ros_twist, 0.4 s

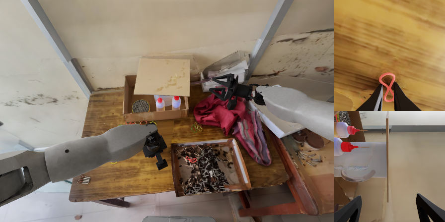R 668 -135 232, 29 96 0, 0 0 100, 69. L 434 129 12, 2 -1 -100, -43 90 -2, 14. Base. Head 0 57. Camera 161 60 783, 55 2 -83, 1 -100 -2

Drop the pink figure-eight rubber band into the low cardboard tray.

right_twist: {linear: {x: 0.000, y: 0.000, z: 0.000}, angular: {x: 0.00, y: 0.00, z: 0.00}}
right_gripper: {position: 0.070}
left_twist: {linear: {x: -0.037, y: 0.003, z: 0.026}, angular: {x: 0.03, y: 0.06, z: -0.03}}
left_gripper: {position: 0.011}
cmd_vel: {linear: {x: 0.000, y: 0.000}, angular: {z: 0.000}}
head: {pan: 0.00, tilt: 0.00}
